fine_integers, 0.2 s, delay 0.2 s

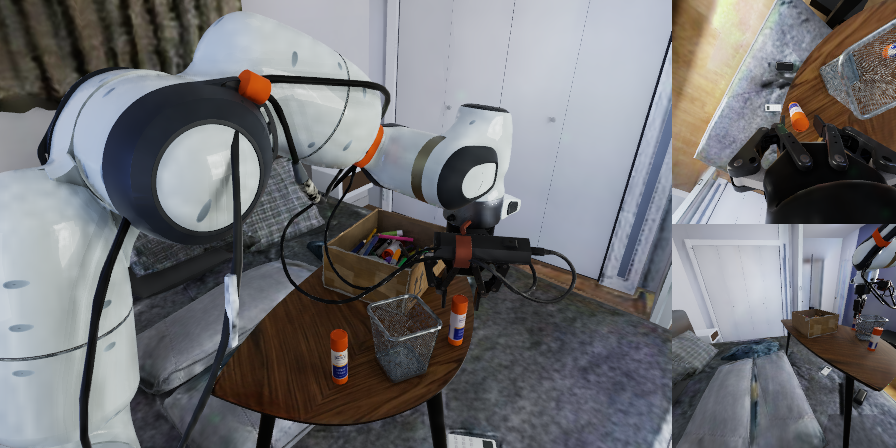R 572 -145 90, -2 0 -100, -43 90 1, 53. Camera -59 -337 570, 72 52 -45, 58 -82 -2
57158,-14532,8983,6877,-30436,-65,5334

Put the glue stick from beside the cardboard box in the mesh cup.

57280,-14592,8846,6919,-30650,35,41
